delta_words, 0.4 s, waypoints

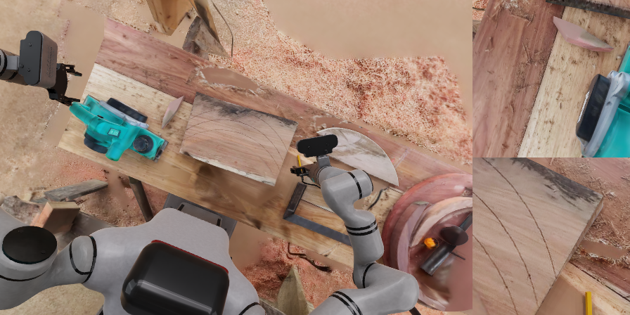R 223 838 -105, 0 100 0, 98 0 20, 63. L -422 709 123, 15 99 -5, -10 -4 -99, 63. Camera 920, 0 100 -9, 100 0 0

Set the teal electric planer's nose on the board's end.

R left 4 up 2 tipaway 0 open 1 L left 46 up 20 near 53 tipnear 1 cw 25 tipright 11 open 1
